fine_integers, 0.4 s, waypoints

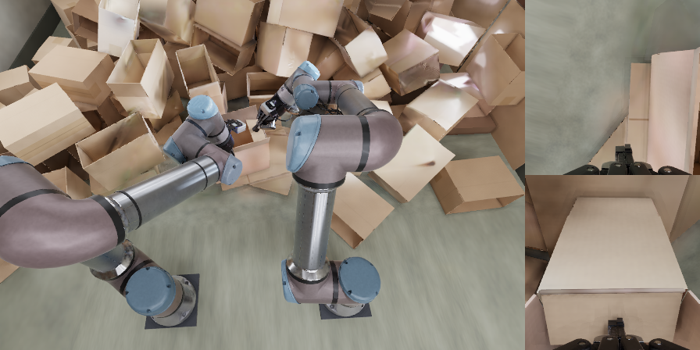R 607 -22 256, -17 64 -74, -97 -26 1, 0. L 444 65 267, 5 -20 -98, 97 26 0, 0. Camera -133 -23 1119, 52 -1 -86, -5 -100 -1
60724,-2164,25613,-20484,15812,7895,0,44364,6519,26747,18066,23556,-1928,45

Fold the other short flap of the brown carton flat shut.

60481,-1827,24918,-20492,15830,7916,31,44360,6524,26741,18064,23555,-1916,5
